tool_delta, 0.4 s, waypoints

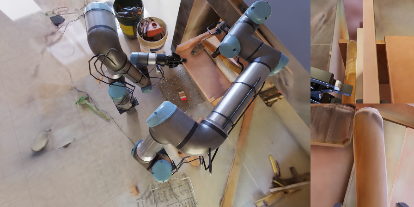R 374 644 494, 2 98 22, 71 -17 69, 61. L 184 689 459, 100 -1 -6, 1 100 0, 19. Camera 1309, 1 96 27, 100 -1 0

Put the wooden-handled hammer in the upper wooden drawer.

R500500483500500500501 L500500500501500500481
